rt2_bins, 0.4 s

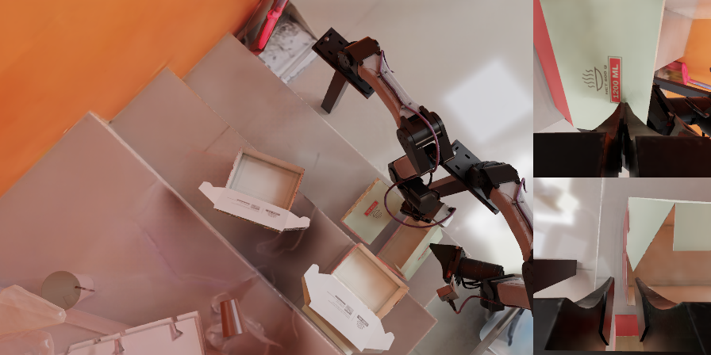R 127 230 -102, 3 74 -67, 99 7 12, 24. L 189 309 -22, 39 -72 -57, 5 -61 79, 0. Camera 522 -57 1543, -9 -8 -99, -69 73 0

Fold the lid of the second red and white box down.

0 131 109 169 127 129 130 185 128 128 128 128 128 128 255
